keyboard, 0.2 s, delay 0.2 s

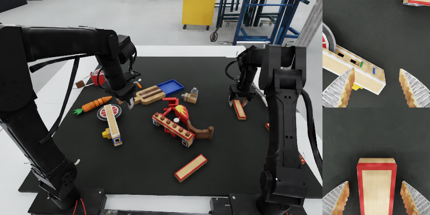R 368 547 656, 0 100 0, 100 0 -8, 53. L -138 403 493, 9 99 13, 80 1 -60, 48. Camera 566, -1 66 76, 100 1 0

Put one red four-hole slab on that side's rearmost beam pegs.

R> x4
